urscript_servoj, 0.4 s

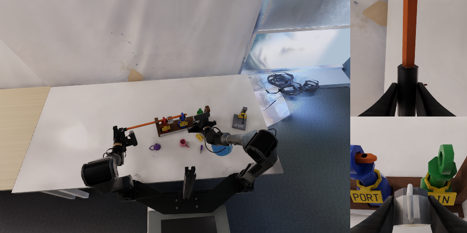R joints 45 93 -33 56 -27 -34, 327 -98 112, 77 22 -60, 26 -97 -2, 36. L joints 9 79 -5 8 -43 82, 291 332 123, 89 9 -44, -43 -9 -90, 20. Camera -183 39 1031, 52 -1 -86, -6 -100 -3
servoj([0.7818, 1.6286, -0.5778, 0.9801, -0.4632, -0.5882]) # right
rq_move(162) # right
servoj([0.1510, 1.3800, -0.0958, 0.1379, -0.7540, 1.4256]) # left
rq_move(203) # left

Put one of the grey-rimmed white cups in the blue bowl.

servoj([0.5581, 1.4180, -0.4015, 0.5446, -0.1720, -0.3538]) # right
rq_move(177) # right
servoj([0.0147, 1.3809, -0.1012, -0.0348, -0.7480, 1.4996]) # left
rq_move(255) # left
